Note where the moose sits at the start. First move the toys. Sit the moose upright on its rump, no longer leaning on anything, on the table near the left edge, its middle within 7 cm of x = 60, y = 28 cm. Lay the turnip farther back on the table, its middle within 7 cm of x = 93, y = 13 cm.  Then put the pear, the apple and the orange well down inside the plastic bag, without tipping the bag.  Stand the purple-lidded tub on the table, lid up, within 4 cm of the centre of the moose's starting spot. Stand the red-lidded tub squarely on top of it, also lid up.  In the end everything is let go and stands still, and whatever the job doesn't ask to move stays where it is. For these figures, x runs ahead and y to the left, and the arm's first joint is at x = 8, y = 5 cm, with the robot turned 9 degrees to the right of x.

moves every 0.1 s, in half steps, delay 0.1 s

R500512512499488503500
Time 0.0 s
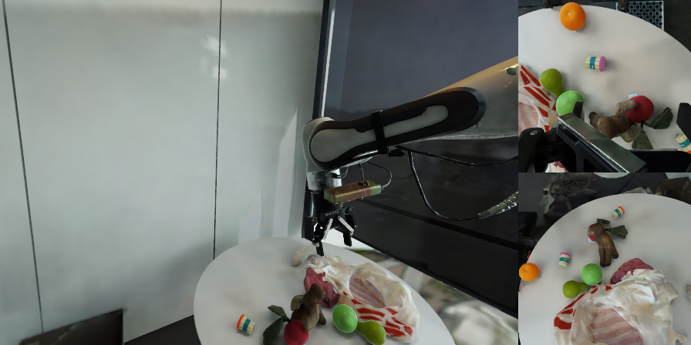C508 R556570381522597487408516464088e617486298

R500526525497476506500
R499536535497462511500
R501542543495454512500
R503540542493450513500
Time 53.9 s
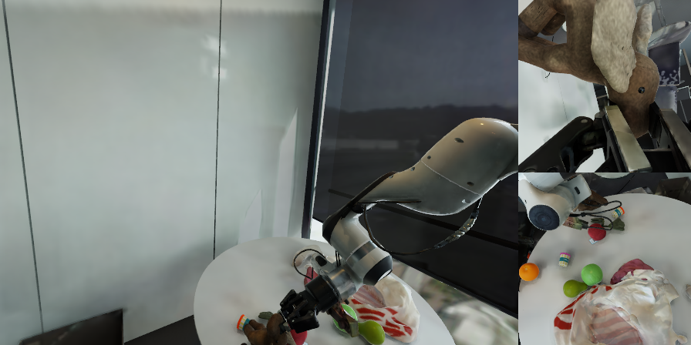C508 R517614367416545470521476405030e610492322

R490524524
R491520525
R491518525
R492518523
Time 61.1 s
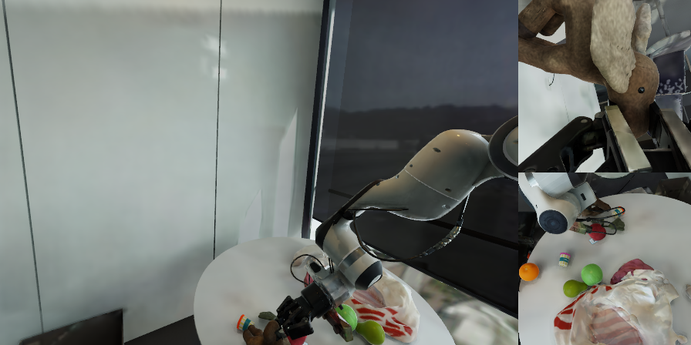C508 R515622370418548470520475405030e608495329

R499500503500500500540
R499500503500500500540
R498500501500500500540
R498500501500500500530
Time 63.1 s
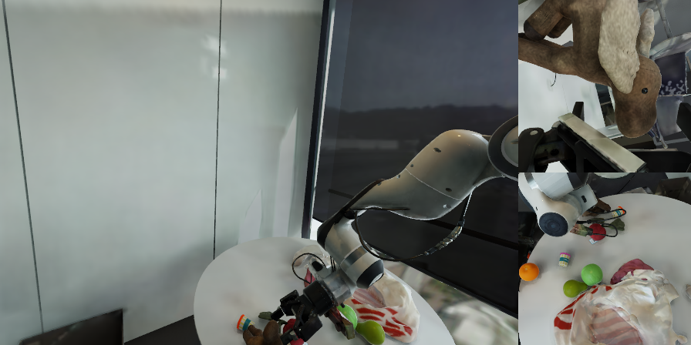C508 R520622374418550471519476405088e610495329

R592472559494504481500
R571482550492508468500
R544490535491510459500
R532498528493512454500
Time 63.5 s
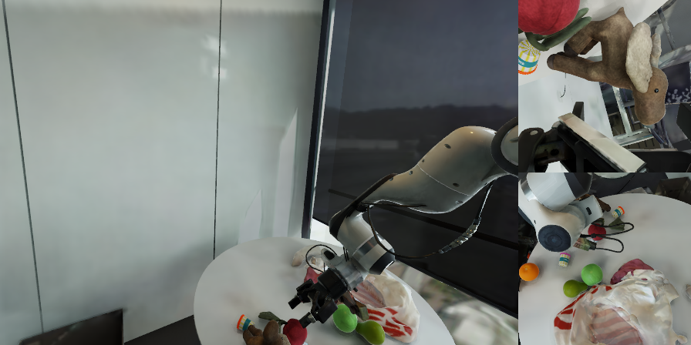C508 R532621384422557472515474405088e613494329

R525502525495514450500
R522506524497516449500
R522508524497518449500
R523510526497520449500
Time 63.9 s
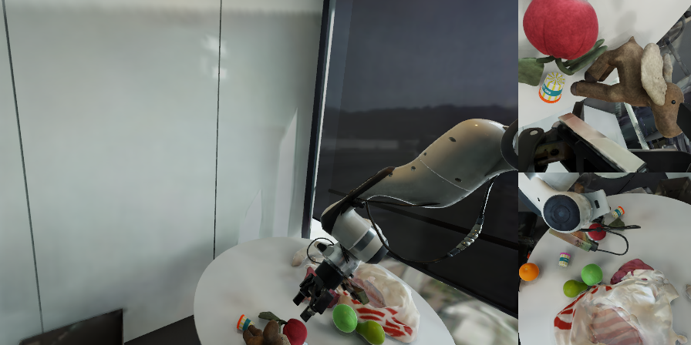C508 R536623389437574476502471404088e612493326

R524512528498520451500
R526514531501522452500
R526520536502522453500
R528528539504524452500
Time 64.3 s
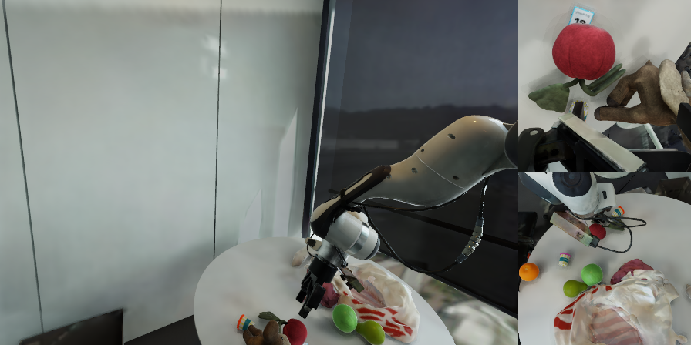C508 R539625394455588482487473404088e610493325

R524544539501520461500
R522558540500518470500
R516548530499512482500
R515536519498510488500
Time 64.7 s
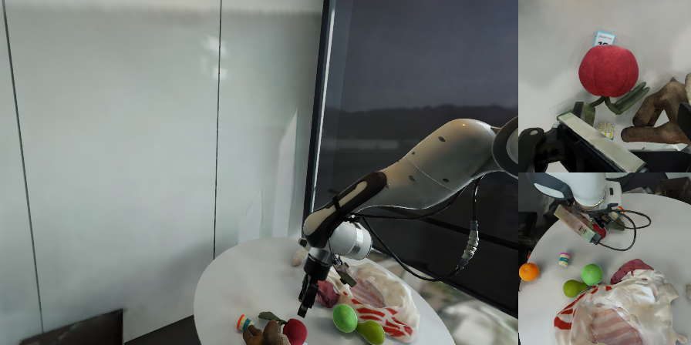C508 R542631400471595487475480405088e607495328

R510518510498506492500
R509506504497506495500
R507502501497504495500
R509502500497504495500
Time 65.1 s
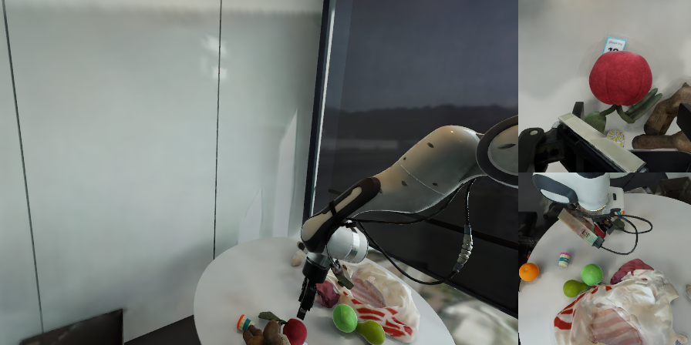C508 R542633401472595487474480406088e606497331

R507502496497504495500
R504502495
R504500495
R504500495
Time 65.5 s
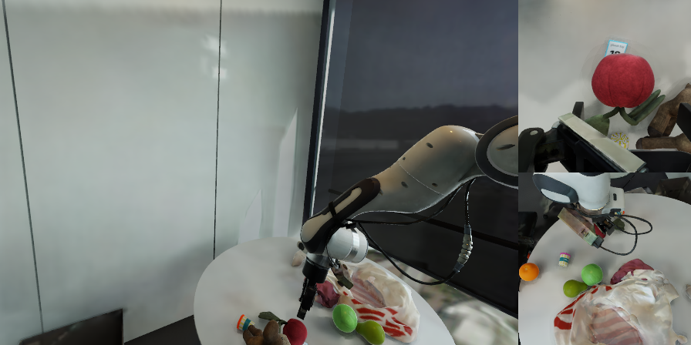C508 R543633402474596488471480406088e605497330

R503500496
R503498496
hold
hold
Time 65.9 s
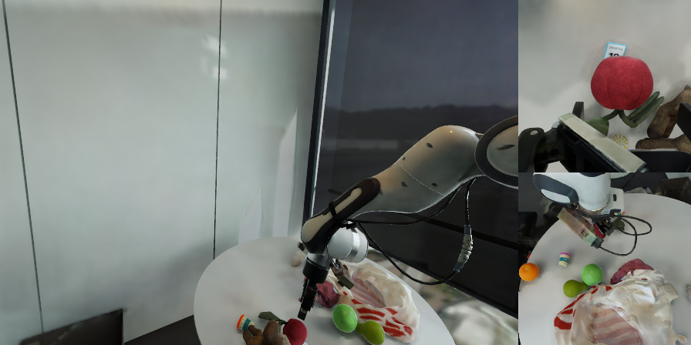C508 R543634401474596487471479406088e605497330

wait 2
R494526494501502502500
R488548491501504502500
R483566486501506502500
R483562489502508504500
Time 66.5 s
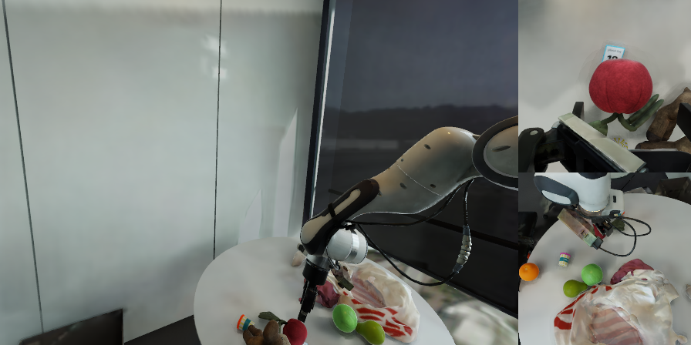C508 R543636400475596486471479407088e605497332

R479558491502508504500
R481548494505506504500
R480538497505506504500
R479532500505504504500
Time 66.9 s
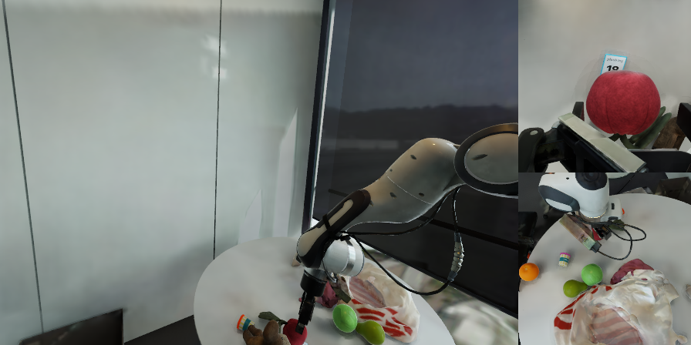C508 R542644399475596485470478407088e602501336

R481528499505504504500
R480524502505504504500
R480524502505504504500
R481524503503504505500
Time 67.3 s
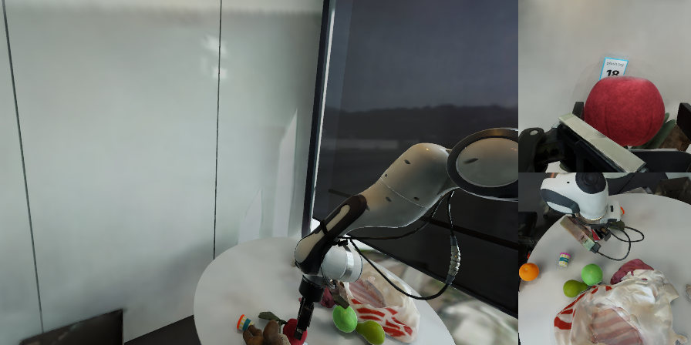C508 R541648398476596486470478407088e601502338

R481522503503504505500
R482516505503504505500
R483512507506504506500
R485508506506504506500
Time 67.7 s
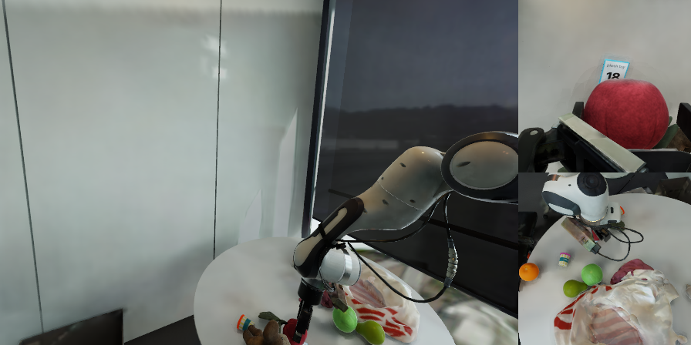C508 R540650398476596485470478407088e600504339

R487506505506504506500
R489504504505504504500
R489504504505504504500
R491504500
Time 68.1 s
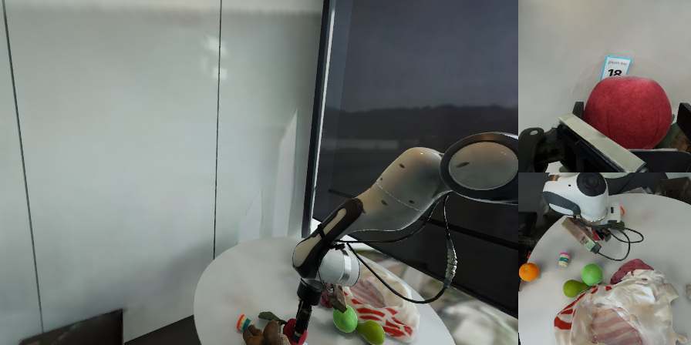C508 R539650398475596487469479407088e600504339

R496504500
hold
R504502498
R505500497
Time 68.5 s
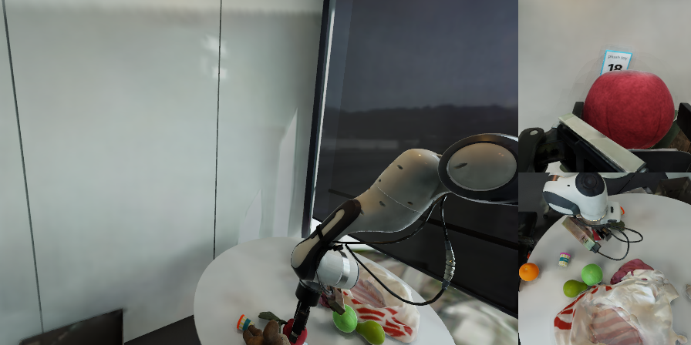C508 R538651398473596488468479408088e600504340

R505498497
R504498498
R504498498
R502496499
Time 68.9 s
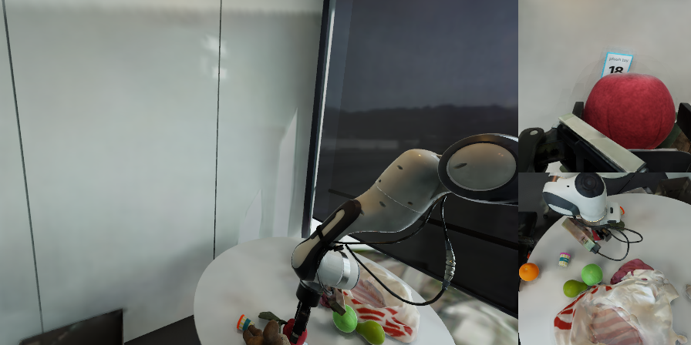C508 R538651398473596488468480407088e600504340

R501496497
R502496499
hold
hold
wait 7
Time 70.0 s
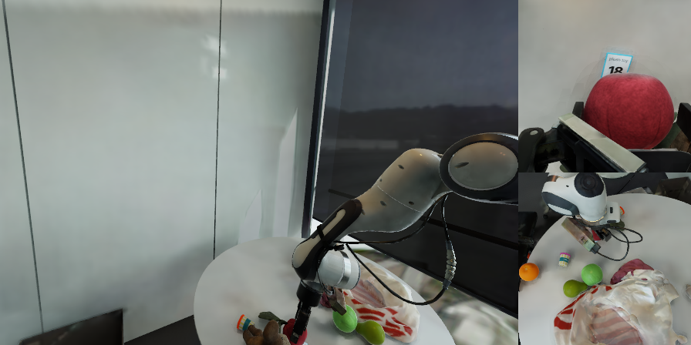C508 R539651398473596488468480407088e600504340

hold
hold
R499500498498500501460
R499500498498500501460
R500500500498500501460
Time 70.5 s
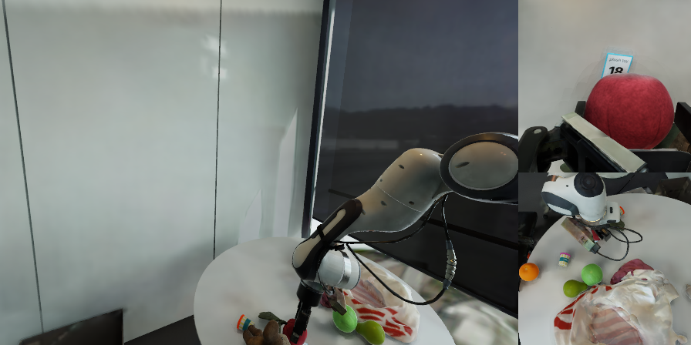C508 R539651398473596488468480407080e600504340

R499502498498500501460
R499504498498500501460
R499502498498500501460
R491478521500500500460
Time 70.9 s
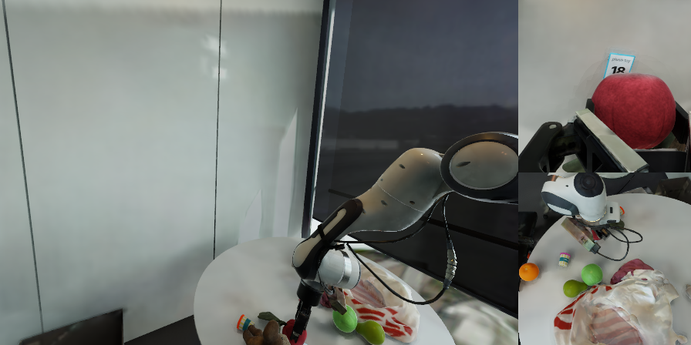C508 R539650398473596488468480407069e601504340

R483452544
R475450571499508498490
R473456592499514498490
R474470603498520496490
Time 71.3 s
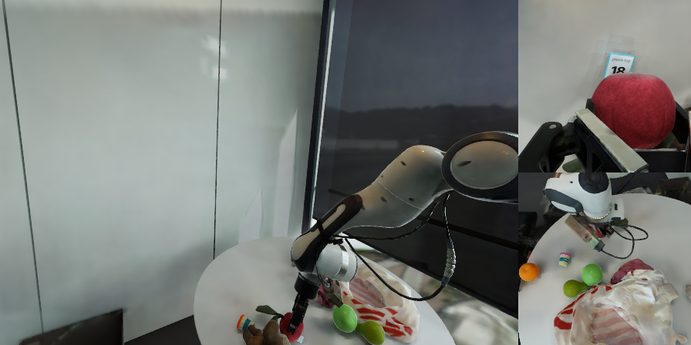C508 R536646403471595489468480408069e601504340

R479488582497516495490
R476504586497520495490
R473514592496524493490
R468518604496528493490
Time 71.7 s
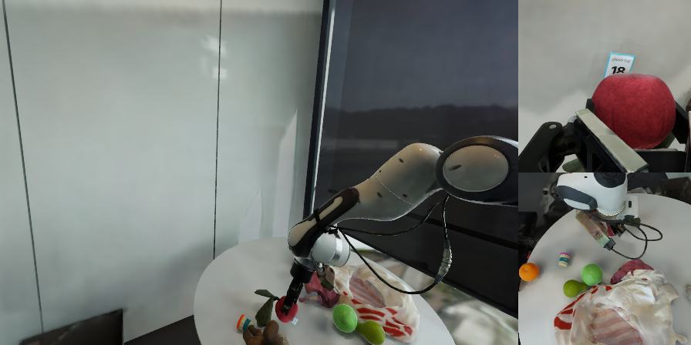C508 R533641416470595492459479411069e600506343

R473518588498522492490
R471518589499524494490
R469516593499526494490
R465514603499530494490
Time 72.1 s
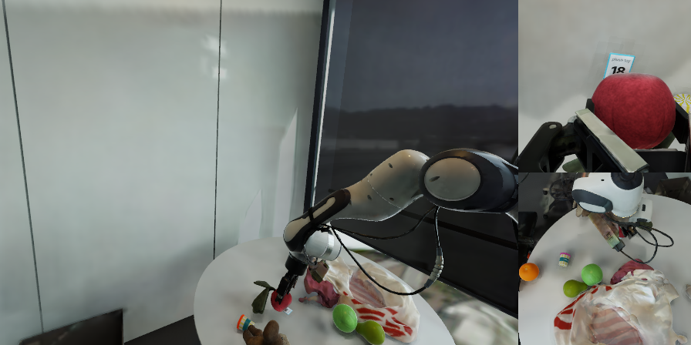C508 R530641426469595495450479416069e598511347

R472514586498524492490e458558532
R472518591498524492490e457564533
R468518595498526492490
R464516604499528494490
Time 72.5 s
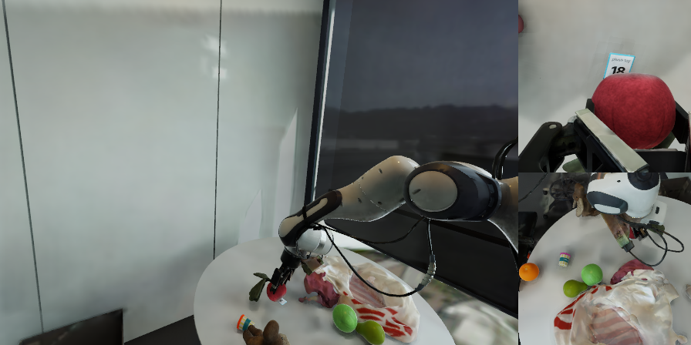C508 R526641437469595498440479423069e595517351

R468518588499522494490
R469524590499520494490
R469528590499520494490
R470528592499518494490
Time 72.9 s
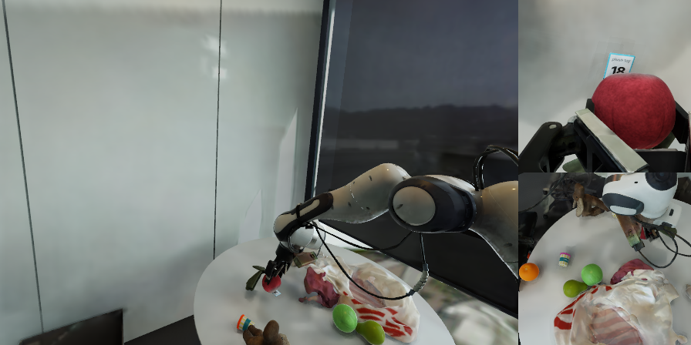C508 R522641448468595500433478429069e592524355

R474528585501516493490
R479526566501512493490
R485534552500508491490
R488538541500506491490
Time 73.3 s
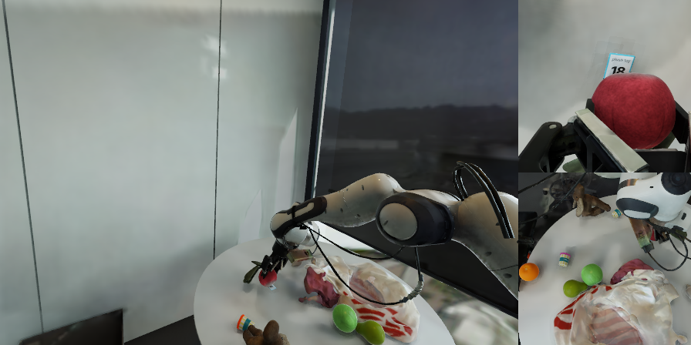C508 R519642458467594502429476434069e590533359

R490540535501504490490
R492540532501504490490
R495536528501504490490
R496534525501504490490
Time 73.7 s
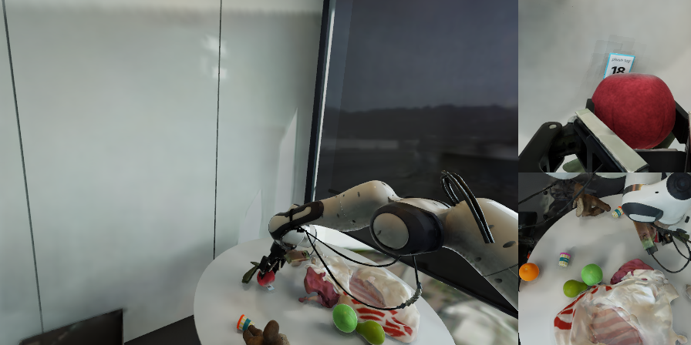C508 R518646461467594502428476434069e589538361

R497532524501504490490
R497532524501504490490
R498528522501504490490
R500524516501504490490
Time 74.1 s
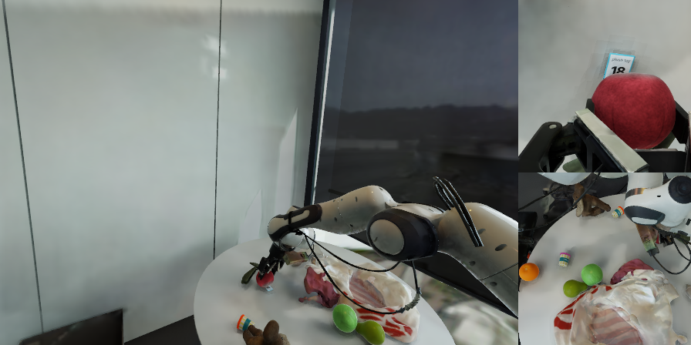C508 R517648463466594502428476435069e589542362

R501520513500504488490
R501518511500504488490
R503516510500504488490
R503516510501502490490
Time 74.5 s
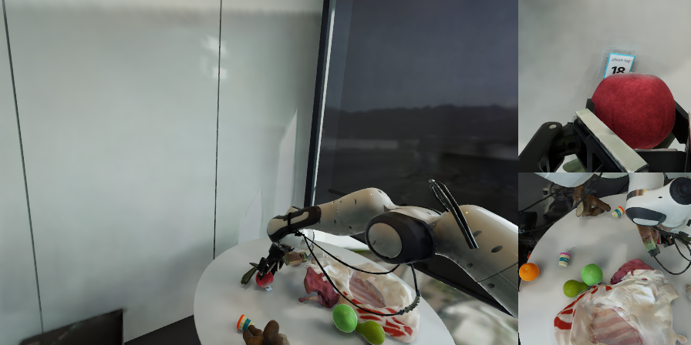C508 R517649464467594502428476435069e588544363

R502514508501502493490
R499510507
R500506504
R502506504
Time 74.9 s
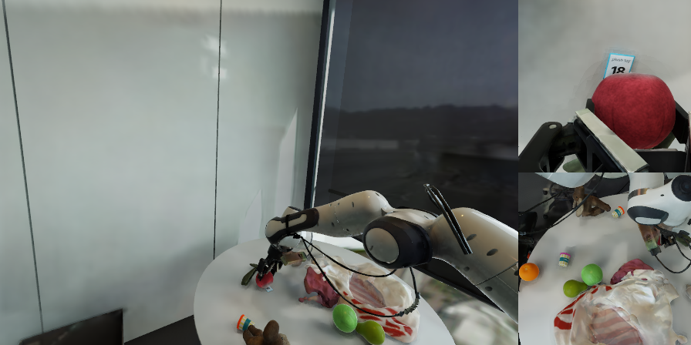C508 R517650465470595503427479435069e587546363

R503504501
R504504498
R504504498
R504502498
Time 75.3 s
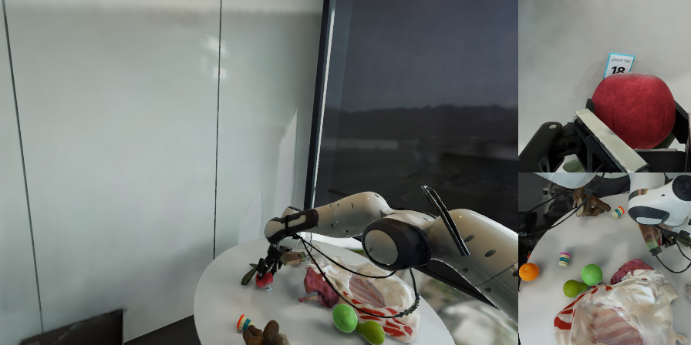C508 R517651465471596503426479436069e587547363

R504502498
R504502498
R504502498
R504502498
R504502498
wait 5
R501500497500500500519
R501500497500500500519
R501500497500500500519
R498496501500500500512
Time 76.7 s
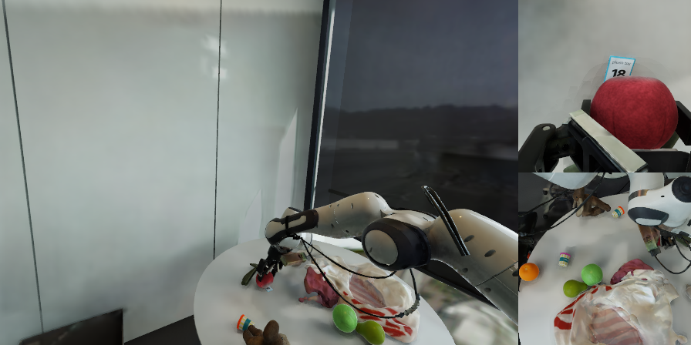C508 R517652465471596502426479436081e587547363

R511456494
R525420487
R556406453499500498500
R583404418497500495500
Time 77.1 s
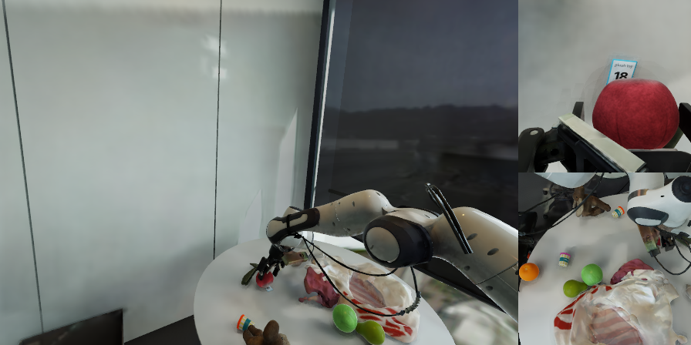C508 R520647464471596503425479437088e589541361

R602424382492500490500
R612444359489500488500
R614460346485502485500
R615468343486502483500
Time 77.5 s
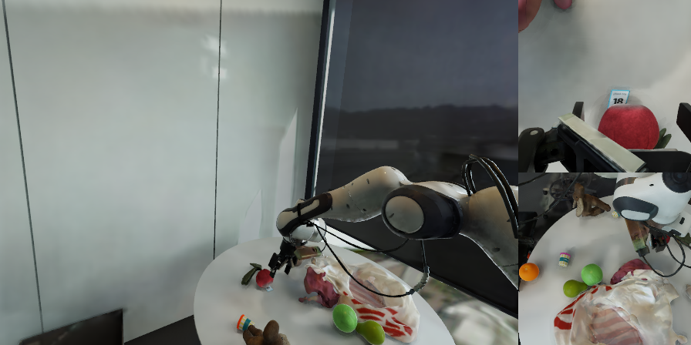C508 R532640453476597498424480439088e593525356

R614470346485504481500
R611468350487506480500
R606466353484508479500
R604464352483508477500
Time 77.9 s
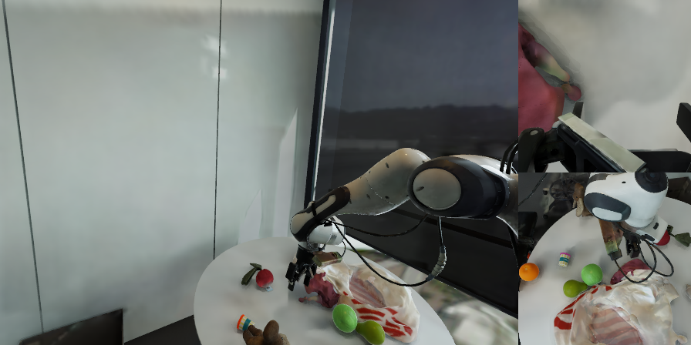C508 R550639433485598490421482441088e597511346

R602464353482508476500
R602462353482510476500
R601462356482510476500
R599460357483510477500
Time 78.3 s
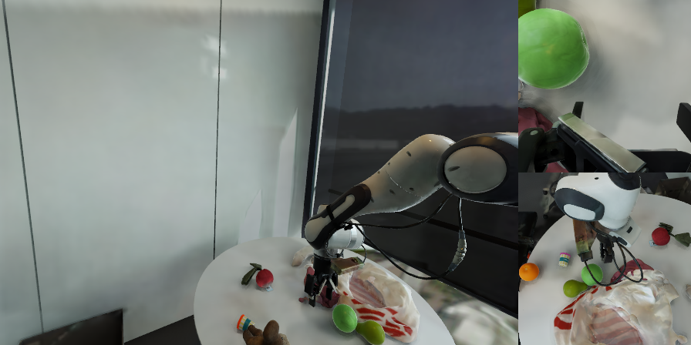C508 R568637411499598480417488446088e603500335

R598460359483510477500
R598460362484510479500
R596460363486508478500
R595460366487508480500
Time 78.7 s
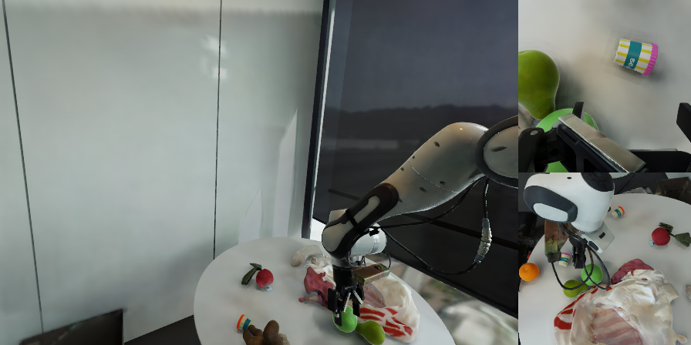C508 R582636394509595472414493449088e608494327

R593464367490508482500
R592466368491508484500
R580478381494506489500
R569490396497506495500
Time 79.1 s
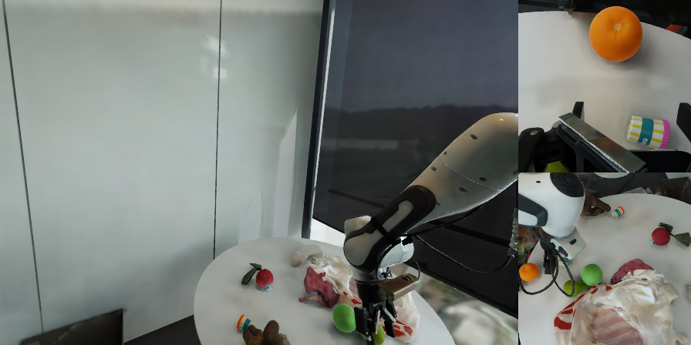C508 R598634375518592465412499452088e615490318

R541490434
R519488469
R503484496507502501500
R495484507507502501500
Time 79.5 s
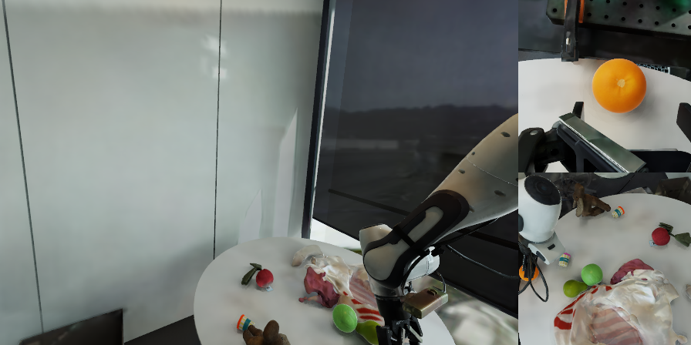C508 R605635363520590461412499453088e620487311

R494486510507502501500
R495490507
R497496504
hold
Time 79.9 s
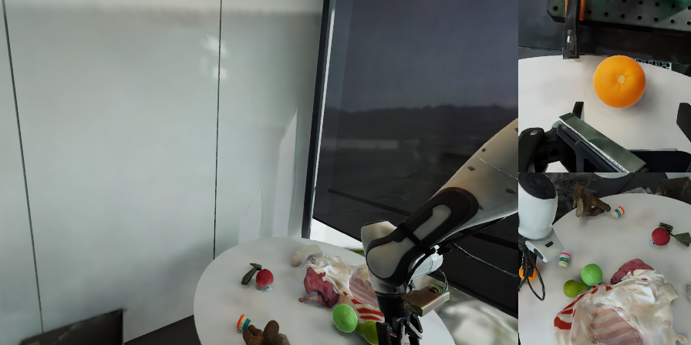C508 R604633364519591464411500454088e621487309

hold
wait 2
R504528491
R511552483
R516570475
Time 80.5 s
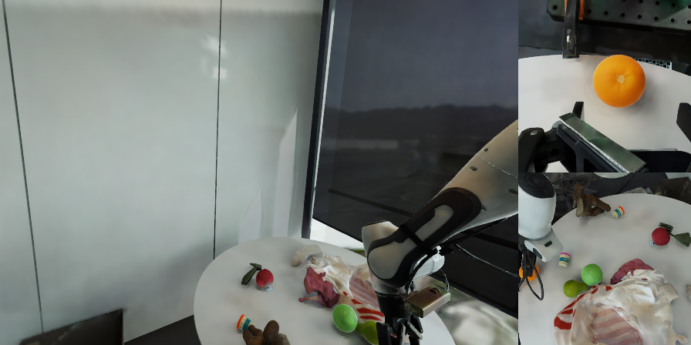C508 R605634364519592465411500454088e621487309

R518574474
R516568480
R515558485
R510540492
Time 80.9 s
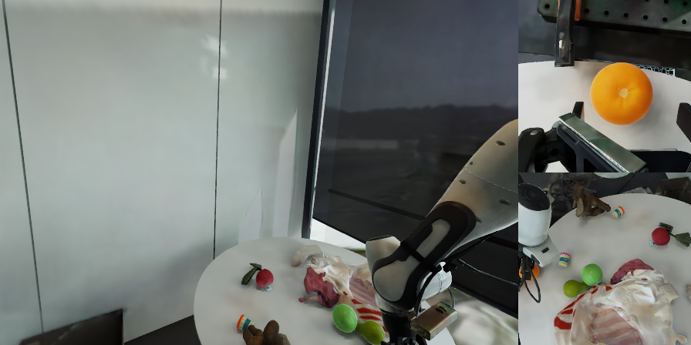C508 R607643360519592465412501453088e618488313

R509534495
R507528496
R506528494
R506528494
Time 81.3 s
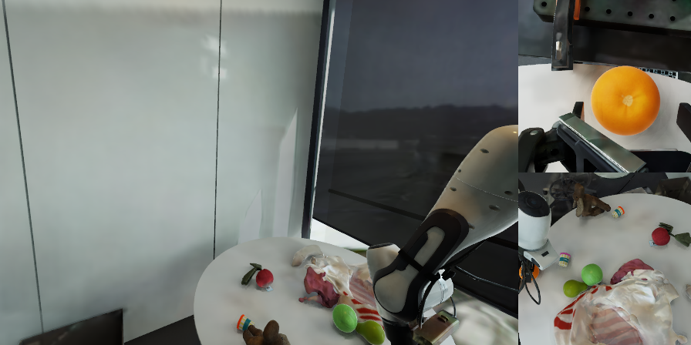C508 R608648358520592466412502453088e616489317

R506528494
R506528494
R506526494
R504522495
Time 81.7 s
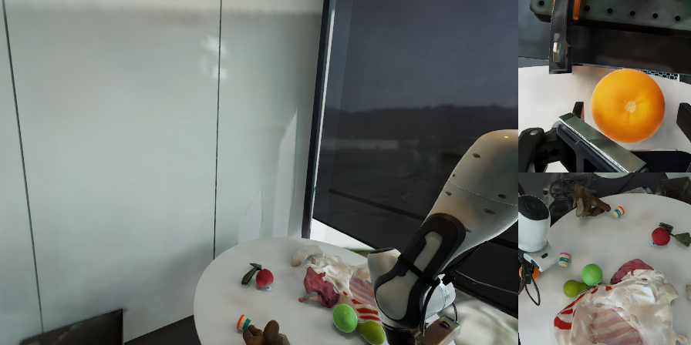C508 R608650357520592466412502453088e615490319

R504516498
R502512499
R500510500
R500508500
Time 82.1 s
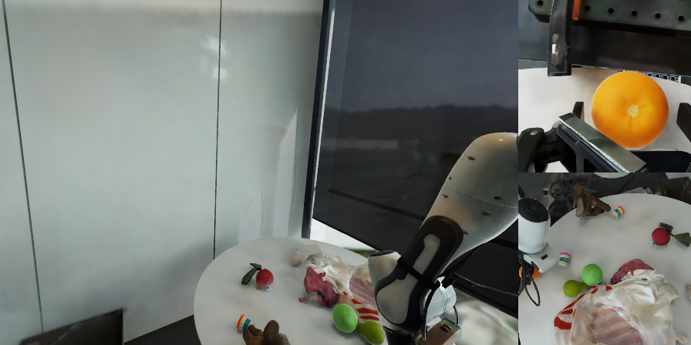C508 R609652357521592466412502453088e614490320

R500508500
R499506503
R497504504
R498500505
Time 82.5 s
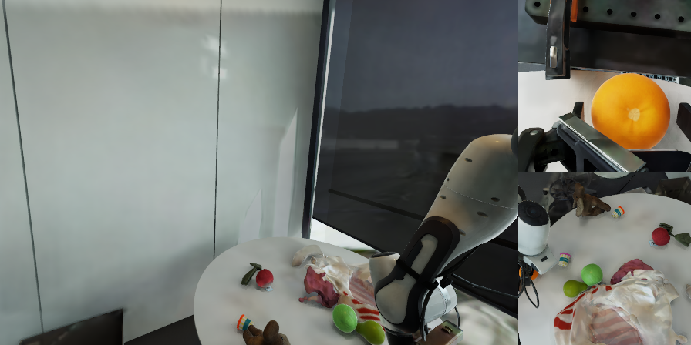C508 R609653356519591464411501454088e614491321

R497500504
R497498504
hold
hold
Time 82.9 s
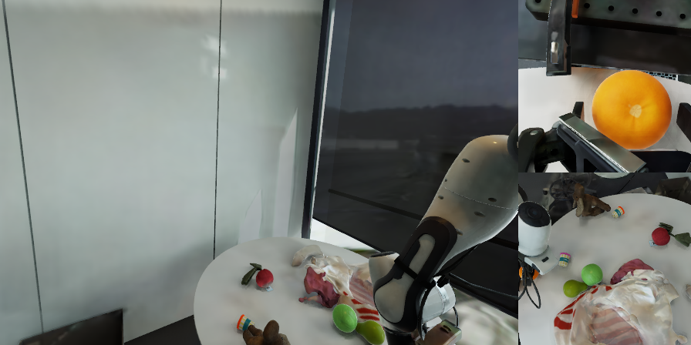C508 R609653357519591464411500454088e613491322

hold
hold
hold
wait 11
R500498500500500500460
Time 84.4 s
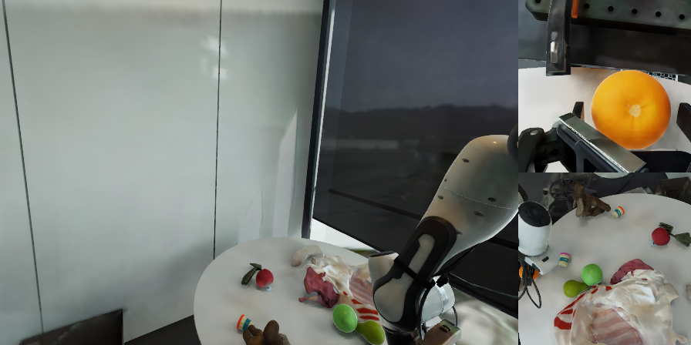C508 R609653357519591464412500453088e613491322

R500500500500500500460
R500500500500500500460
R500500500500500500460
R499500498500500500460
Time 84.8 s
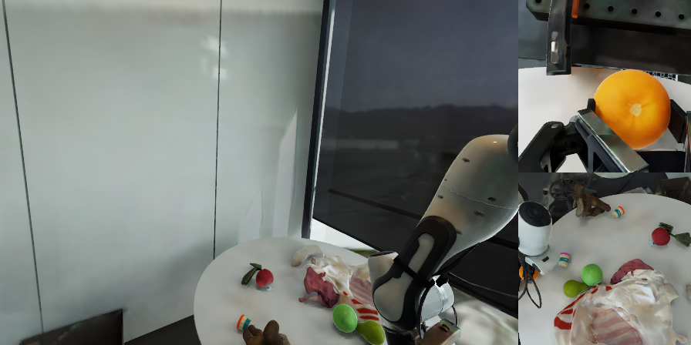C508 R609652357519591464412500453067e613491322

R501500497500500500460
R501460497500500500460
R501420497
R500374500503498501490
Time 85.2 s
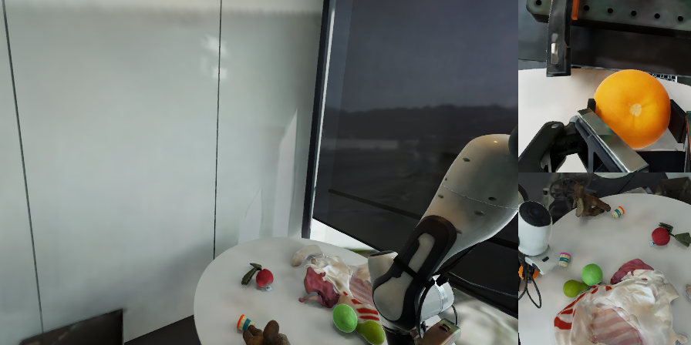C508 R609650356520590462411500454067e616490318

R500340504508496502490
R505324504514494504490
R510318501518494504490
R513324511520492503490
